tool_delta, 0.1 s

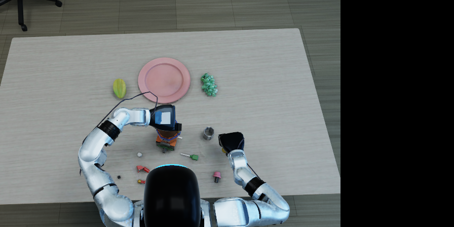R 209 1016 264, -25 96 -12, -36 2 93, 25, tips -52 67 119, -50 98 126, -62 41 42. L -26 872 319, 6 97 25, 96 2 -28, 38, tips 7 64 133, 8 107 130, 45 43 58. Camera 1082, -1 92 38, 100 1 0

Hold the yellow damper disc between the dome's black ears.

R548477476499521500475i500500500 L490498444486495485486t499506499i499496499
